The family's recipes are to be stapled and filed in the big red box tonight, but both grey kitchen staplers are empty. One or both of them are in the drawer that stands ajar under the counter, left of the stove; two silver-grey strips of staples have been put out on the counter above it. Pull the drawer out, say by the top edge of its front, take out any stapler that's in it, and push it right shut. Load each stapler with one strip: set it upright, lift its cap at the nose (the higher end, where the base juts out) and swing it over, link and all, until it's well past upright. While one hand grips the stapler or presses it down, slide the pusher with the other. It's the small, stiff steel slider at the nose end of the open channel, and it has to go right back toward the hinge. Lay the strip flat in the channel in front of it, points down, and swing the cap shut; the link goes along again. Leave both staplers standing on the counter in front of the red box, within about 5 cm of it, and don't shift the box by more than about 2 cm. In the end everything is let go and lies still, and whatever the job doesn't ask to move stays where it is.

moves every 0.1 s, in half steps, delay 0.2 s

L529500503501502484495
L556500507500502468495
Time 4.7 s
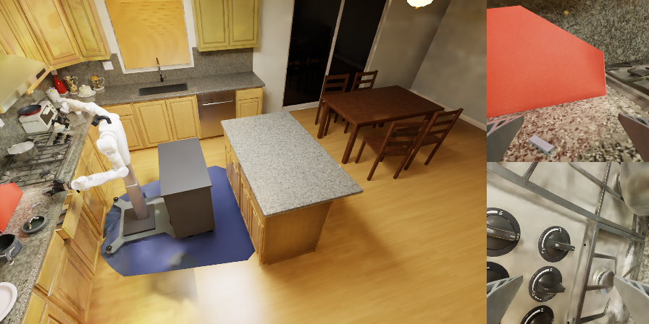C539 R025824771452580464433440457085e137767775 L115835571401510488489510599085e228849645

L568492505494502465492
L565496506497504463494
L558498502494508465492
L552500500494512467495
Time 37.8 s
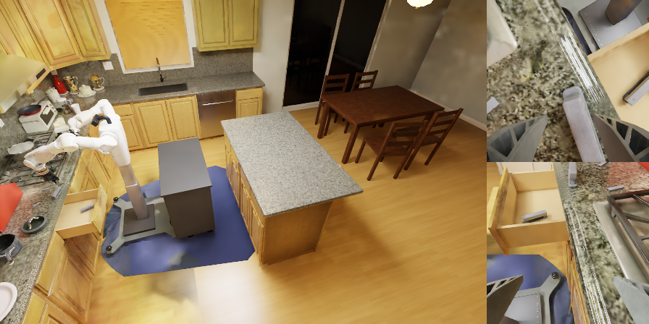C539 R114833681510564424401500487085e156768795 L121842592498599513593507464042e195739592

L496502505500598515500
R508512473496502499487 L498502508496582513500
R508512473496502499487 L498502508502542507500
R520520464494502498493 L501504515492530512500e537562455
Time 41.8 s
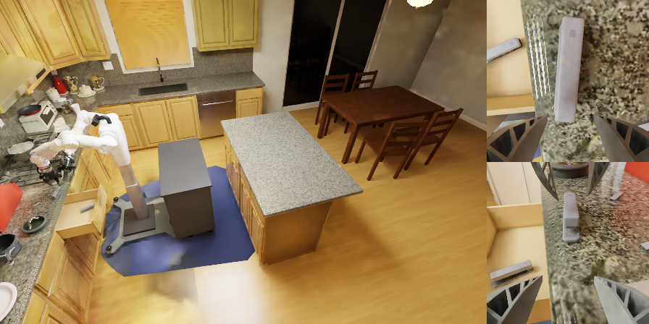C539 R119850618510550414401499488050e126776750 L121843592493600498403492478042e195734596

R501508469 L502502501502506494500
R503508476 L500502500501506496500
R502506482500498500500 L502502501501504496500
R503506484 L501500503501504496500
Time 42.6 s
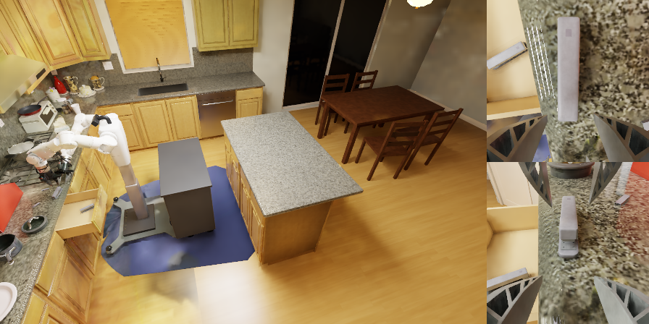C539 R119852609512550414401500486050e125778741 L121843592499600499401499485042e191735597

R502502494
hold
hold
hold
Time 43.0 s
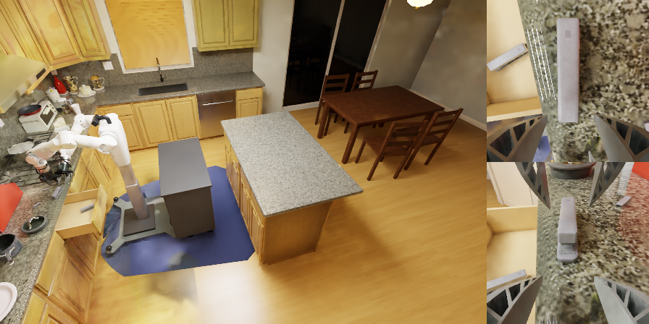C539 R119852608512550414401500486050e125779738 L121843592500600499401499486042e191735597

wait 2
R508512473500500500493
R517522447500500500493
R521520454
R517514466 L502526507500500500494
R508512469 L504550514500500500494
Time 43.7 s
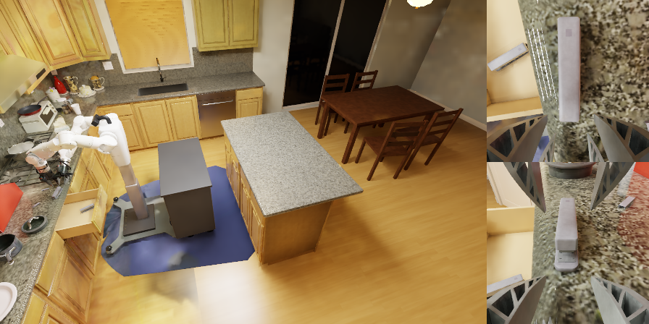C539 R120855602512550414401499486044e125780734 L121843592500600499401500486042e190735597

R510512468 L507552511
R510512470 L505540504
R505508483501498498460 L502522501500500500480
R504504495501498498460 L502508501501500498480
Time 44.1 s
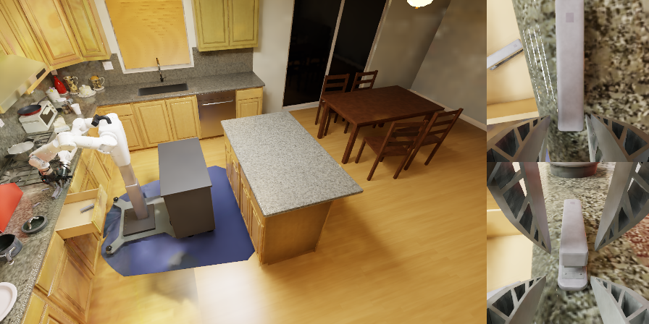C539 R122857595512550414401499486043e125783728 L121851593500600499401500486037e188737597

R502504501500500500471 L501500498500498500489
R504504501500500500473 L499500497500498500493
R504504501503500499473 L498500499500500500493
R504504501503500499473 L498500499500500500493
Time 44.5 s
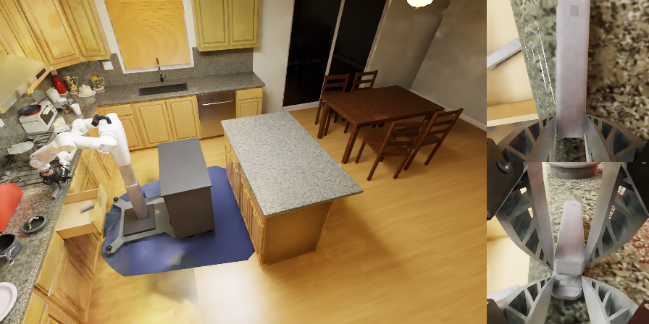C539 R121857594512550414401499485027e126784726 L122852594501600499401501486024e188738597

R504504501 L502472488499500502504
R504504501 L503444478
R501504503 L501444477499498502490
R499504504 L502450467
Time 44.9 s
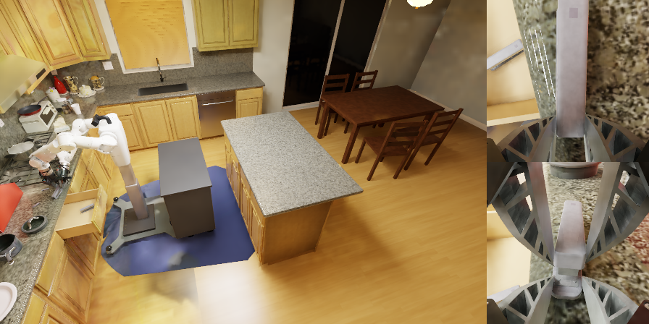C539 R122857594513550414401500485027e126784726 L122847592500600500401500487024e189737597

R499504504 L506446456500500500504
R495504503 L503454459
R495504503 L506464449498498499490
R495504503 L507466437
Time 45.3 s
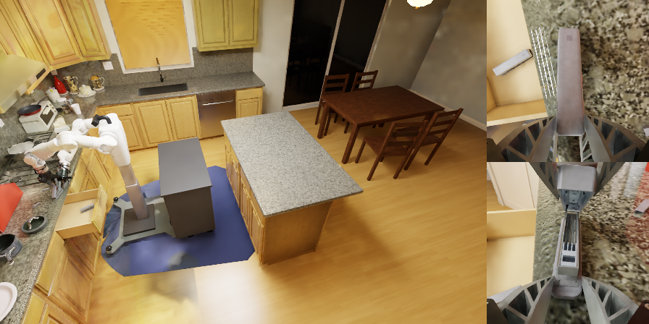C539 R123857594513550414401500485027e126784726 L123838586500600500401500486024e193735596

R495504503 L508472442497498501504
R495504503 L508484435
R495504503 L511490426498500499490
R495504503 L512496437e492508498
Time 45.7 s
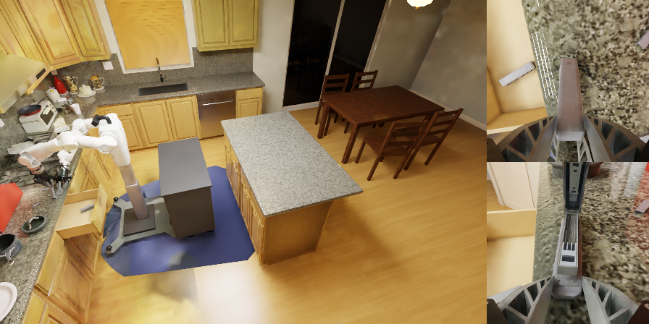C539 R123857594513550414401500485027e126784726 L124833577500600500401500487024e195735595

R495504503 L512510437498498499504e490510499
R495504503 L515518427
R495504503 L513520439499496497490
R495504503 L513530447
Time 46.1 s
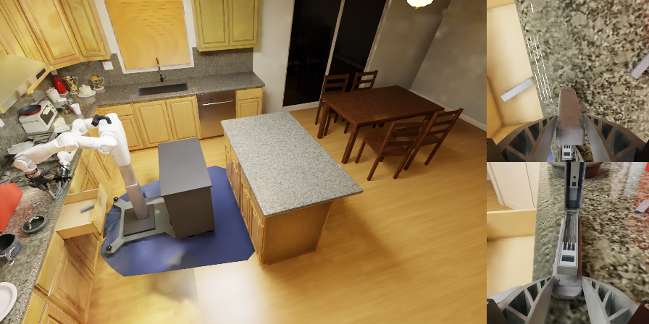C539 R123857594513550414401500485027e126784726 L125832563499600500401499487024e194738593

R497504503 L514540444499500497504
R497504503 L513536454
R495504503 L510534468
R495504503 L509536471
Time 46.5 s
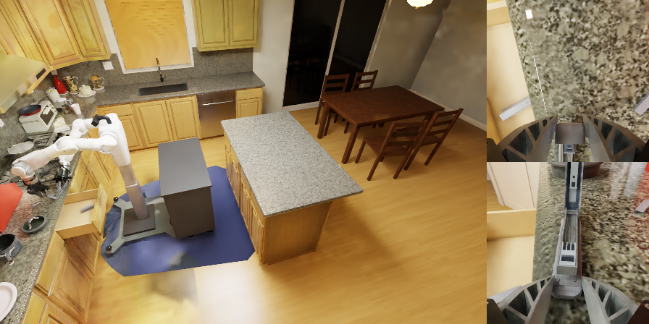C539 R123857594513550414401500485027e126784726 L127838553500600499401500487023e191743590

R497504503 L508526482500498500516
R497504503 L506510494500498500516
R495504503 L503502499501500498510e494498506
R495504503 Le492498506
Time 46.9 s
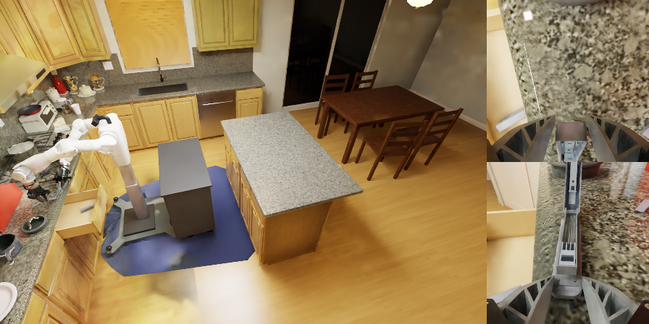C539 R123857594513550414401500485027e126784726 L127843549500600499401500486033e190747589

R497504503
R497504503 L504500499
R495504503 L499500531
R495504503 L491500560
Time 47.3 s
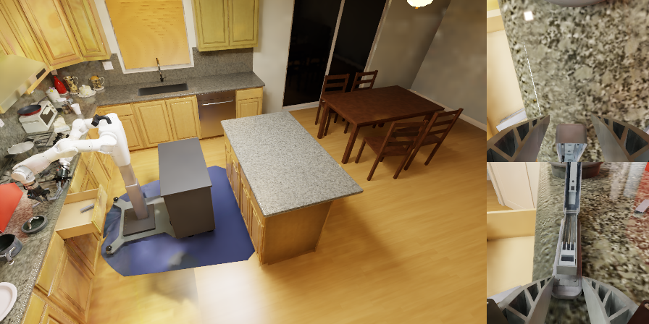C539 R123857594513550414401500485027e126784726 L128843549500600499401500486038e190745590

R497504503 L489498568
R497504503 L491498567
R495504503 L490498570
R495504503 L491498568
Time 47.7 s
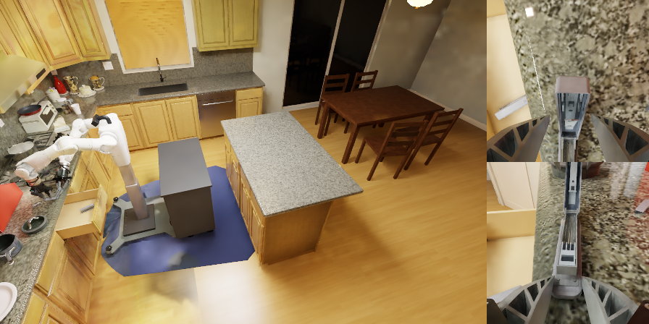C539 R123857594513550414401500485027e126784726 L126843561500600499401500485038e191741592

R497504503 L488498570502502501494
R497504503 L488500570500502500494
R497504503 L490500564
R497504503 L496498541
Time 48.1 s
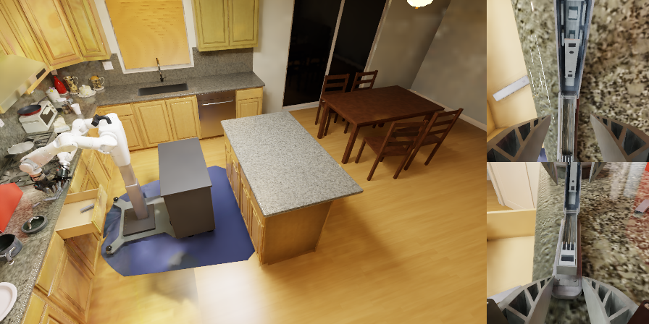C539 R123857594513550414401500485027e126784726 L124843575500600499401500485033e191737595

R497504503 L496498532
R495504503 L494498532
R495504503 L494498534
R497504503 L494500525
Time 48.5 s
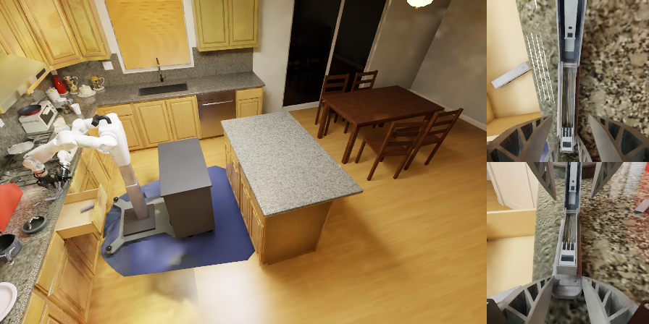C539 R123857594513550414401500485027e126784726 L123843583501600499401500486033e190735598

R497504503 L495500522
R497504503 L496500518
R497504503 L497498516
R497504503 L497498516
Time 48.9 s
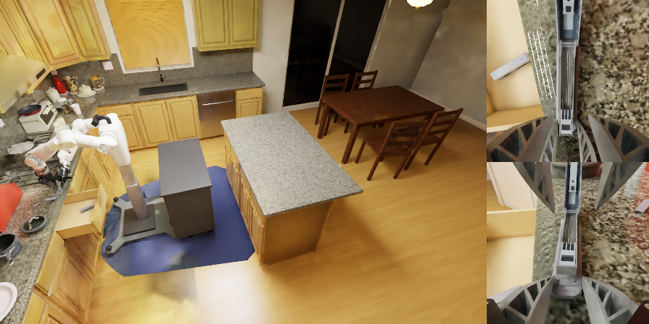C539 R123857594513550414401500485027e126784726 L123843586501600499401500486033e190734599

R497504503 L497498516
R497504503 L497500516
R495504503 L497500510
R497504503 L497498503
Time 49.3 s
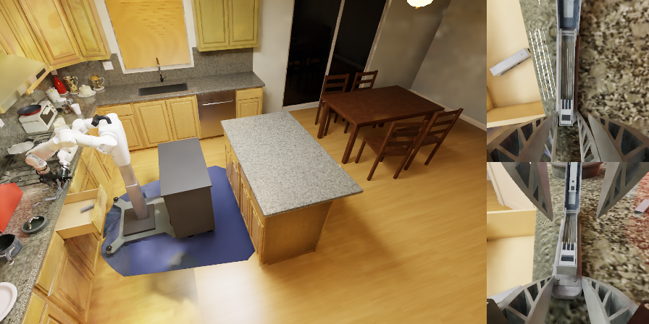C539 R123857594513550414401500485027e126784726 L122843590501600499401500486033e190733600

R497504503
R497504503
R497504503
R497504503
R497504503
R497504503
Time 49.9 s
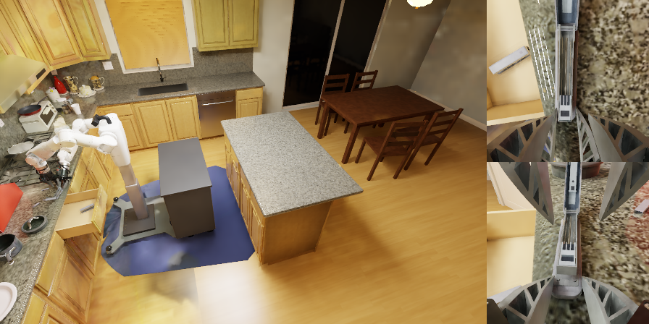C539 R123857594513550414401500485027e126784726 L122843590500600499401500486033e189733600

R497504503
R497504503
R497504503 L505514506500500500483
R497504503 L506526513500502500483
R497504503 L512532516500504500476
R497504503 L512532514500504500484
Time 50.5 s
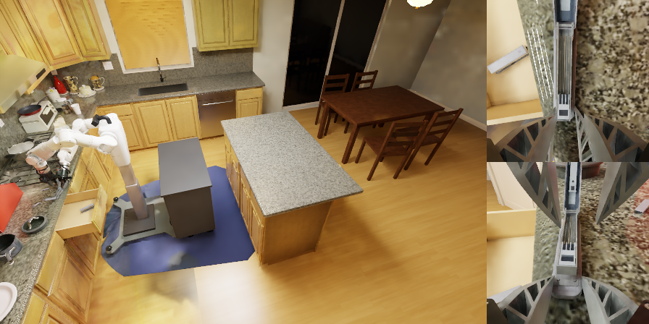C539 R123857594513550414401500485027e126784726 L122844591500600499401500487021e189733600

R497504503 L508530507
R495504503 L506528502
R497504503 L507518479
R497504503 L507512458
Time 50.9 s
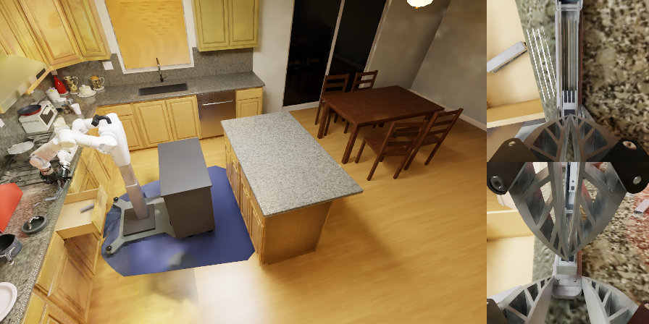C539 R123857594513550414401500485027e126784726 L123850593500600499401499489000e189734600

R497504503 L508514448
R497504503 L510512449
R497504503 L510512449
R497504503 L510512449
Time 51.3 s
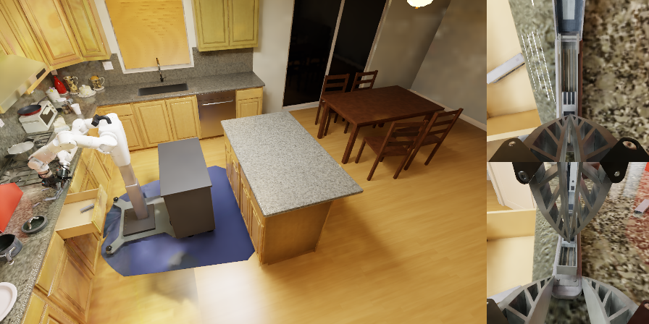C539 R123857594513550414401500485027e126784726 L124851586500600499401499489000e189736598

R497504503 L510512457
R497504503 L508510467
R497504503 L508500482
R497504503 L509490486
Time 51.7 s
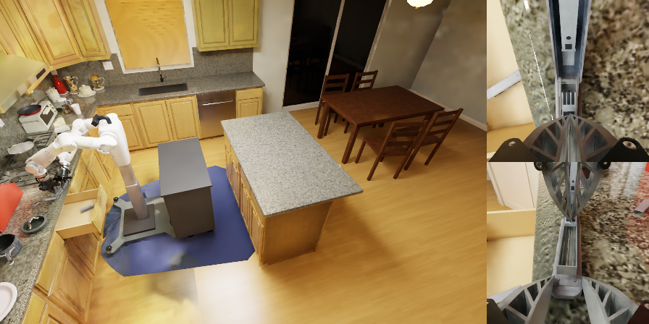C539 R123857594513550414401500485027e126784726 L124851577499600500401499489000e190738595

R497504503 L505460506501500498530
R497504503 L497434516500500500530
R497504503 L494454513499500502521
R497504503 L496486505
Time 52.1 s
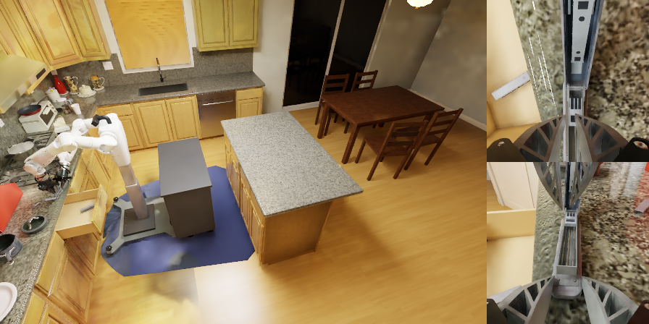C539 R123857594513550414401500485027e126784726 L126845576501600499401501488027e191737596

R497504503 L502502501
R497504503
R497504503
R497504503
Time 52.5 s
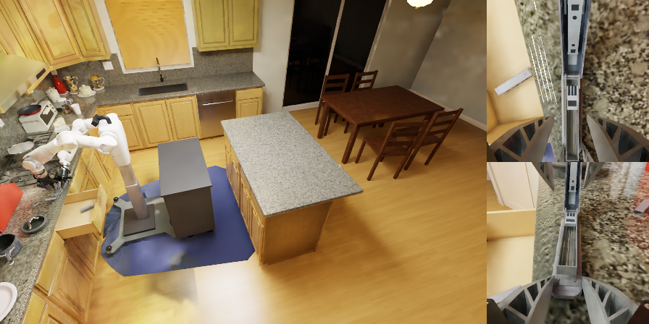C539 R123857594513550414401500485027e126784726 L125843577500600499401500489030e191735597

R497504503
R497504503
R497504503 L476500490498516499500
R497504503 L452500479496530499500
R497504503 L439500474494536500500
R497504503 L438502472493536502500
R497504503 L441508467493534502500
R497504503 L443514461494534500500
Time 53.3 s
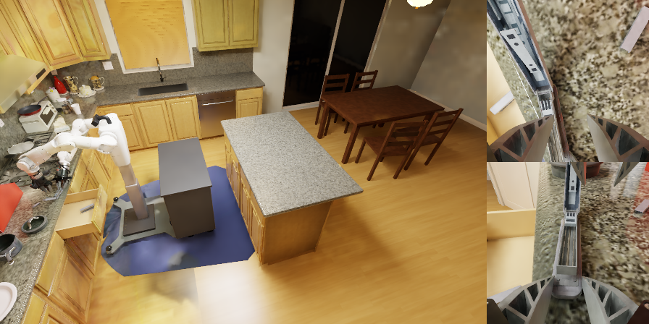C539 R123857594513550414401500485027e126784726 L115843572500600496401500513030e183741598

R497504503 L451520457494532500500
R497504503 L461522458495526503500
R497504503 L469520465497522503500
R497504503 L483510482497512501500
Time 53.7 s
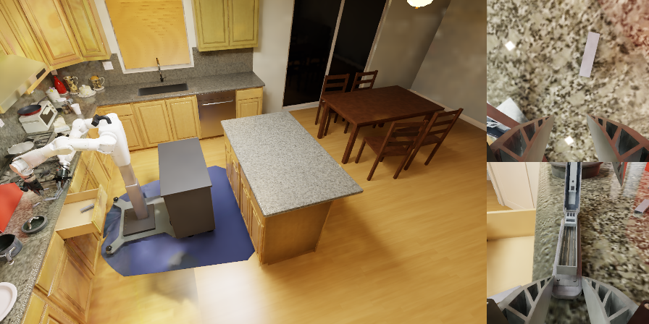C539 R123857594513550414401500485027e126784726 L106846565498600493406500534030e176749599

R497504503 L483508486498508499494
R497504503 L482508484498512499494
R497504503 L485512483497510501500
R497504503 L485508487497508501500
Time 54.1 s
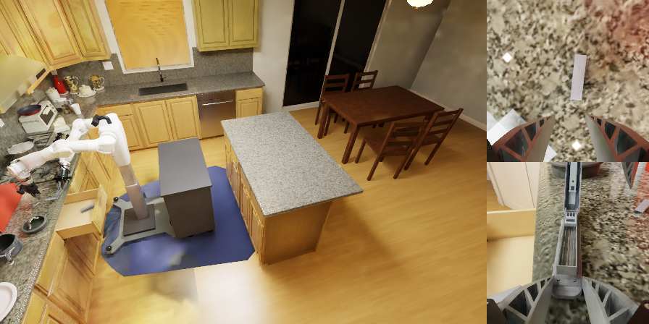C539 R123857594513550414401500485027e126784726 L103848560497600492410501543026e172756600

R497504503 L488506490499508502500
R497504503 L488506492499508502500
R497504503 L490506491498508499500
R497504503 L490506491498508499500
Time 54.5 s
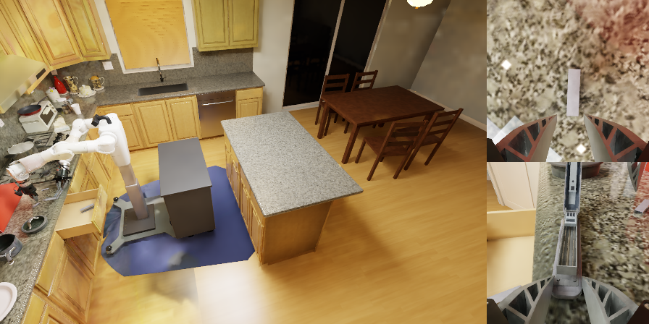C539 R123857594513550414401500485027e126784726 L100850557495599491413500549025e170761600

R497504503 L492504493
R497504503 L495502496
R497504503 L495500503
R497504503 L497500503
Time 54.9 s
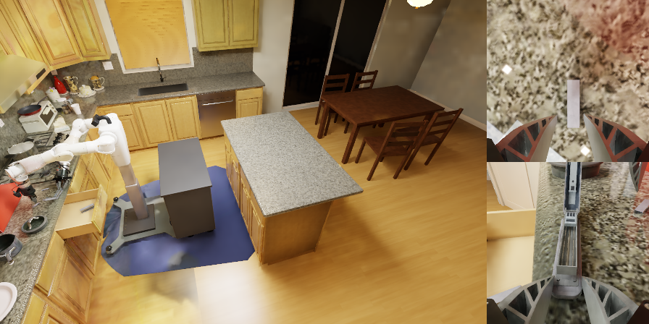C539 R123857594513550414401500485027e126784726 L099851555495599490414501552025e169765601

R497504503 L499500504
R497504503
R497504503
R497504503
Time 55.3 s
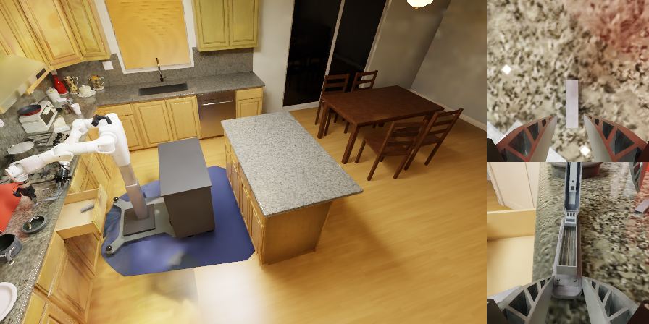C539 R123857594513550414401500485027e126784726 L099852555495599491415501552025e168765601

R497504503
R497504503 L498504499
R497504503 L498512499
R497504503 L498514499
R497504503 L500516500
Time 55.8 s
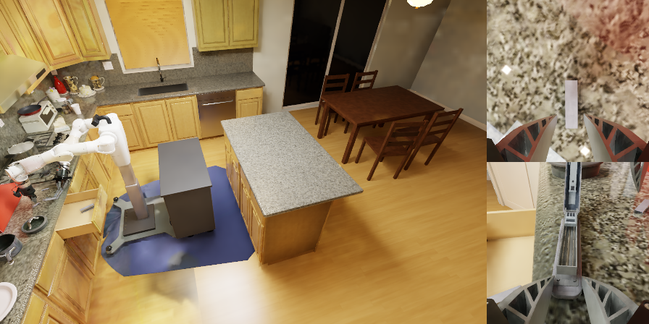C539 R123857594513550414401500485027e126784726 L098852555495599490414500552025e168766601

R497504503 L499516502
R497504503 L499516502
R497504503 L500514500
R497504503 L500516500
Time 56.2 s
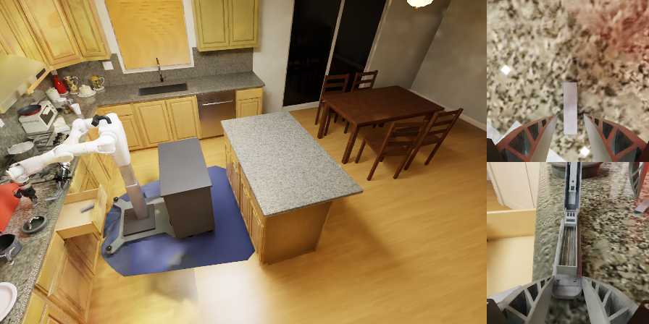C539 R123857594513550414401500485027e126784726 L098855555495599490415500552025e168768601

R497504503 L502514501
R497504503 L502512501
R497504503 L502510501
R497504503 L502510501
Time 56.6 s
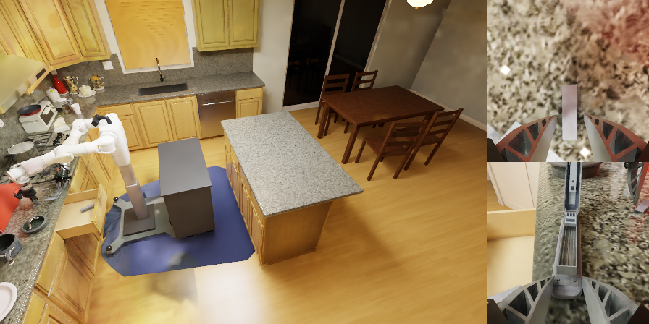C539 R123857594513550414401500485027e126784726 L098857555495599490415500552025e167769601

R497504503 L500510500
R497504503 L502510501
R497504503 L502510501
R497504503 L503512503
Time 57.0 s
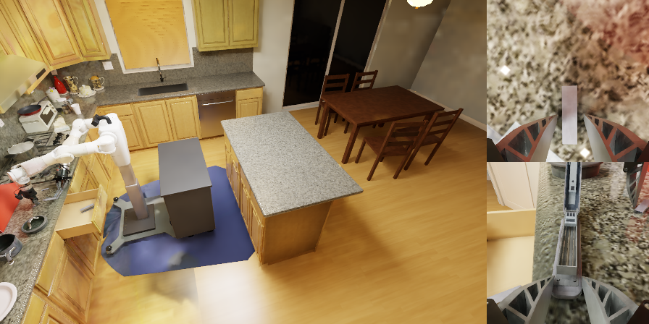C539 R123857594513550414401500485027e126784726 L098858555494599490414500552025e167770601

R497504503 L500500500
R497504503 L500500500500500500500
R497504503
R497504503
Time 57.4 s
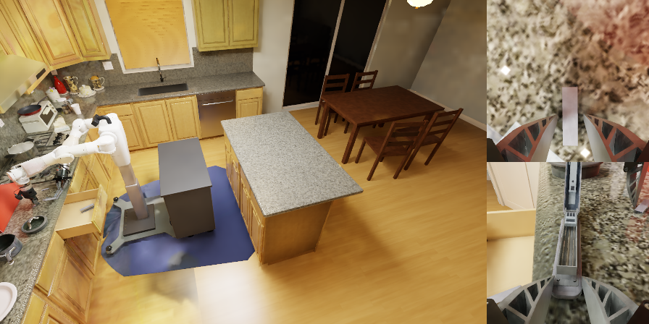C539 R123857594513550414401500485027e126784726 L097858555494599490414500552024e167770601

R497504503 L503498499
R497504503 L503496499
R497504503 L501496498
R497504503
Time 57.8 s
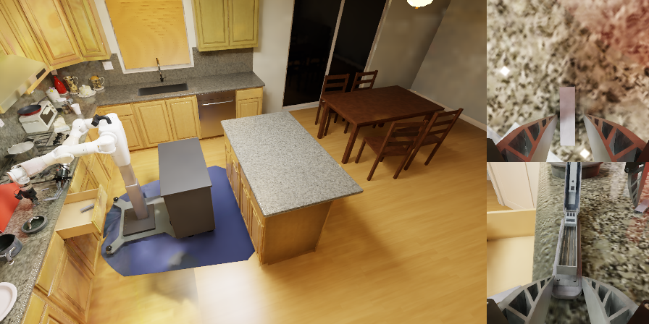C539 R123857594513550414401500485027e126784726 L098858555494599490415500552024e167770601

R497504503 L500500500500500500483
R497504503 L501502503500500500483
R497504503 L501502503500500500493
R497504503
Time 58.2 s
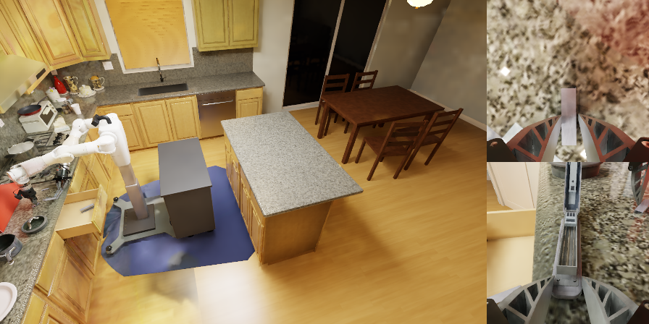C539 R123857594513550414401500485027e126784726 L097857555494599490415500552011e167769601

R497504503
R497504503
R497504503 L501488498
R497504503 L501476498
R497504503 L505446504
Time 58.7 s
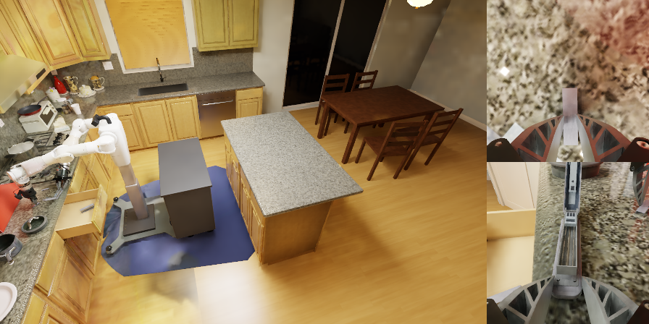C539 R123857594513550414401500485027e126784726 L098857555495599490415501552011e168767601

R497504503 L507424511
R497504503 L505446506
R497504503 L501482503
R497504503
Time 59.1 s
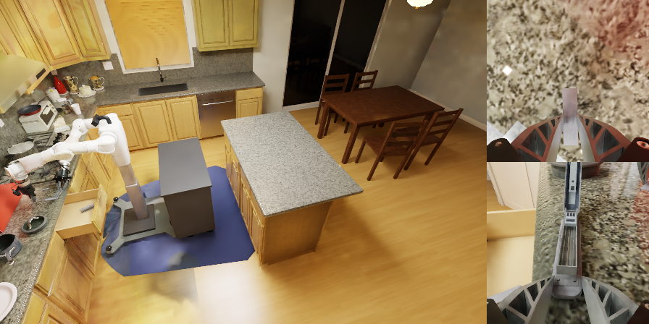C539 R123857594513550414401500485027e126784726 L099847556494599490415500552011e170761601

R497504503
R497504503 L498496499
R497504503 L498496499
R497504503
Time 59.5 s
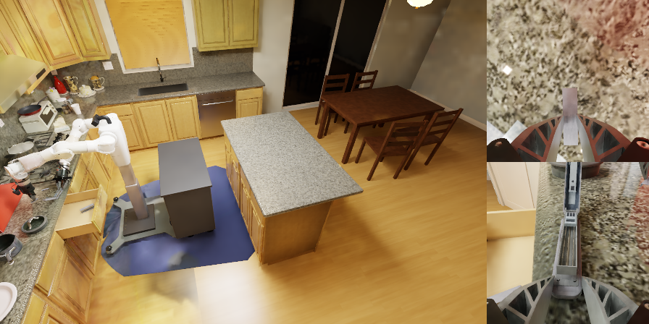C539 R123857594513550414401500485027e126784726 L099847556494599490415500552011e170759600

R497504503
R497504503
R497504503 L516494522503486499500
R497504503 L532490544505470497500
R497504503 L541486557507468498500
R497504503 L543486558507468498500
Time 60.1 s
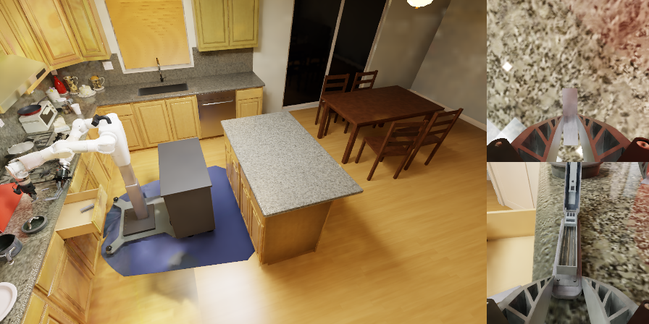C539 R123857594513550414401500485027e126784726 L102845560496599490409500542011e173754600

R497504503 L546490559508468496500
R497504503 L546494561508470496500
R497504503 L530498539505482497500
R497504503 L532500538504484499500
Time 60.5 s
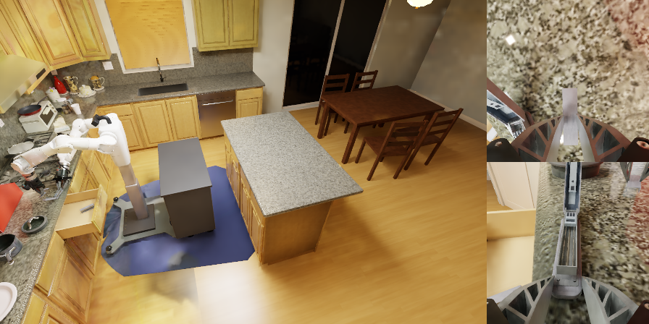C539 R123857594513550414401500485027e126784726 L110843570498600494402500521011e179744599

R497504503 L542504547504476499500
R497504503 L537502548504480499500
R497504503 L530504539504484499500
R497504503 L527504534504486501500
